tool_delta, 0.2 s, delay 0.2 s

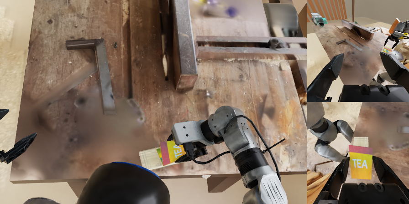R 121 793 257, -62 76 -19, -27 1 96, 53. L -224 651 256, 63 26 73, 77 -9 -63, 82. Camera 857, 8 89 44, 100 -9 0

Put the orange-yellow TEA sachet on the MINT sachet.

R493500509500500500459 L500500500500500500500
